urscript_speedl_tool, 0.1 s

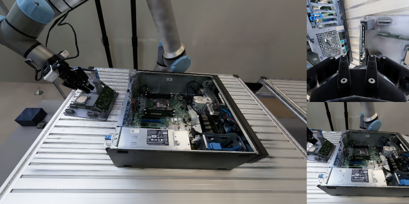R -270 363 416, 66 75 -1, -75 65 12, 34. Camera 497, 5 72 70, 100 -7 0

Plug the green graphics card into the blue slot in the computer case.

speedl(in_tool([0.003, 0.024, 0.052, 0.00, 0.00, 0.00]), a=5)
rq_move(156)
